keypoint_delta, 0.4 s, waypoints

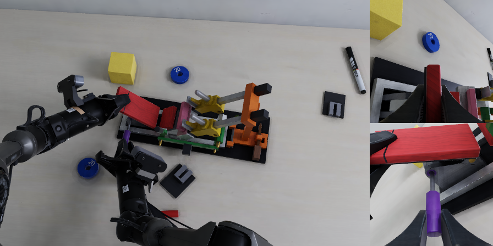R -139 897 338, -19 35 92, 69 71 -12, 14. L -148 841 430, 64 48 60, 66 -74 -11, 14. Camera 951, 0 91 41, 100 0 0

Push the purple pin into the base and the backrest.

R500500506510510498490490502 L501499500490511501508490499
